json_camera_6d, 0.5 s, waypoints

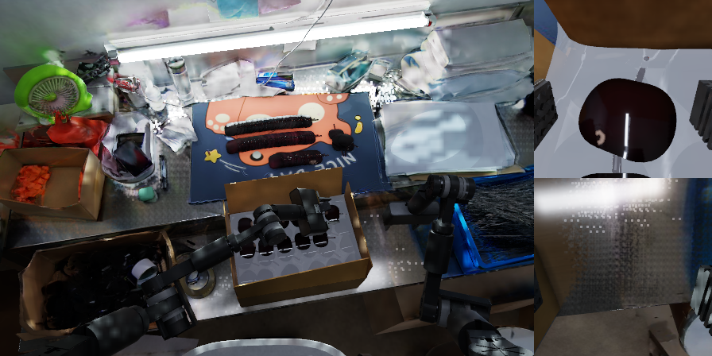R 425 152 1205, 2 47 88, 100 -2 -1, 80. L 208 109 1234, 77 4 63, 25 90 -36, 72. Camera 1314, -2 -47 -88
{"right": {"position": [0.425, 0.152, 1.205], "rotation": [-0.014, -0.881, 0.472, 1.000, -0.020, -0.008], "gripper": 0.080}, "left": {"position": [0.208, 0.109, 1.234], "rotation": [0.581, -0.439, -0.685, 0.253, 0.898, -0.361], "gripper": 0.072}}

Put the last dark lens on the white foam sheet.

{"right": {"position": [0.425, 0.152, 1.205], "rotation": [-0.014, -0.881, 0.472, 1.000, -0.020, -0.008], "gripper": 0.080}, "left": {"position": [0.209, 0.097, 1.223], "rotation": [0.581, -0.442, -0.684, 0.253, 0.896, -0.364], "gripper": 0.072}}
